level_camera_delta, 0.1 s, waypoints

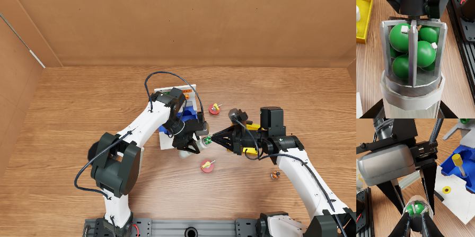R 123 701 292, -90 37 21, 38 50 77, 12. L 62 765 282, 65 66 -37, -18 -34 -92, 39. Camera 923, -1 89 46, 100 1 0

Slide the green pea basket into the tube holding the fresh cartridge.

R501505500498500499494 L500500500500500499490
